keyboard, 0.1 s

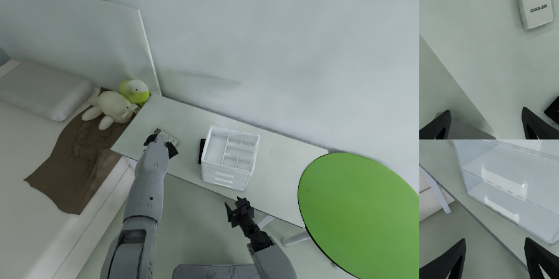R 104 905 250, -38 42 82, 91 4 41, 57. L -203 894 456, 1 98 22, 80 -13 59, 72. Base. Camera 998, 0 85 53, 100 -1 0

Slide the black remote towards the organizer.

R> x1 B 0 5 -0.6
